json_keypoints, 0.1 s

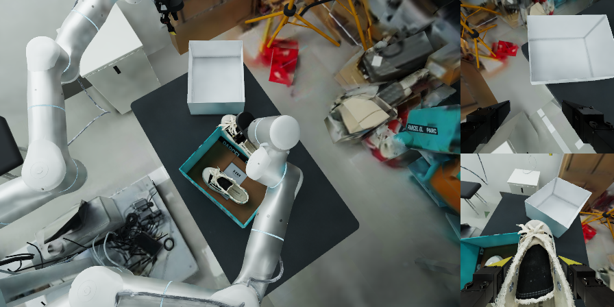R 849 77 293, -8 43 -90, 98 18 0, 72. L 853 727 265, 11 -14 -98, -54 -84 5, 84. Camera 615 -214 1309, 14 22 -96, 86 -50 0
{"right": {"points": [858.8, 25.3, 400.9, 804.1, 69.0, 293.2, 894.2, 85.7, 293.2]}, "left": {"points": [839.5, 743.3, 382.8, 824.7, 683.1, 267.5, 881.3, 770.6, 261.8]}}

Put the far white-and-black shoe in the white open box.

{"right": {"points": [895.2, 114.2, 397.1, 869.7, 165.6, 288.7, 920.2, 167.8, 289.7]}, "left": {"points": [839.5, 743.2, 382.9, 824.8, 683.0, 267.6, 881.2, 770.6, 261.9]}}
